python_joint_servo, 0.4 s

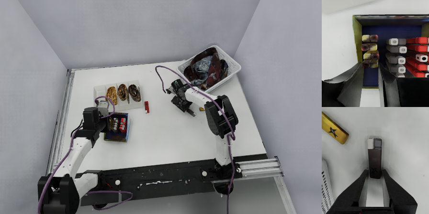R joints 23 117 81 -40 8 -22, 386 -184 18, 29 -4 -96, -65 72 -22, 26. L joints -7 65 35 -16 2 2, 294 267 89, 69 -12 -71, -16 -99 0, 23. Camera -128 -1 987, 48 -3 -87, -9 -100 -2
right.servo_j([0.397, 2.039, 1.421, -0.690, 0.142, -0.377])
right.gripper.move(0.026)
left.servo_j([-0.120, 1.138, 0.617, -0.275, 0.036, 0.031])
left.gripper.move(0.023)

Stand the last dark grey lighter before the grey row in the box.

right.servo_j([0.397, 2.044, 1.416, -0.689, 0.139, -0.376])
right.gripper.move(0.012)
left.servo_j([-0.119, 1.147, 0.617, -0.275, 0.037, 0.031])
left.gripper.move(0.038)
